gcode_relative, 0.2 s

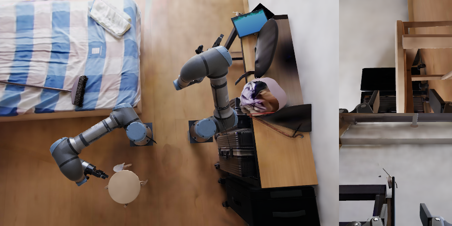R 597 -364 738, 82 -57 0, 0 1 100, 48. L -305 530 299, -48 -88 0, 0 0 -100, 70. Camera -112 16 2006, 17 -1 -99, -5 -100 0

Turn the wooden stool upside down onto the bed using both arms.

T2 G91 G1 X-17.8 Y-30.4 Z0.9 A0.1 B0.0 C0.2 S56.5
